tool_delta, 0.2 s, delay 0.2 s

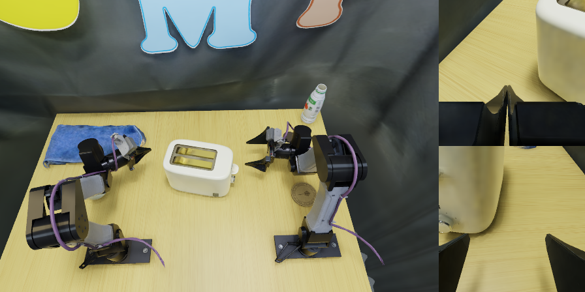R 111 830 496, -99 5 12, 11 -11 99, 86. L -257 794 487, 79 15 60, 57 21 -79, 0. Camera 923, 0 84 54, 100 0 0

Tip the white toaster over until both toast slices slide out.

R509460506508505480501 L486529512485511505500
